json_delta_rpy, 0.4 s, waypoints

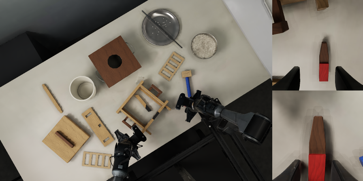R 147 -210 14, 7 6 -100, 60 -80 0, 33. L 152 139 91, -1 -8 -100, -99 -15 2, 39. Camera 247 52 1331, 8 -5 -100, -52 -86 0

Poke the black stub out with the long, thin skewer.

{"right": {"position": {"x": 18.4, "y": -0.2, "z": 42.3}, "rotation": {"roll": -0.2, "pitch": -0.7, "yaw": -0.6}, "grip": 0.34}, "left": {"position": {"x": 17.1, "y": -71.2, "z": 25.5}, "rotation": {"roll": 0.5, "pitch": 1.5, "yaw": 3.3}, "grip": 0.40}}
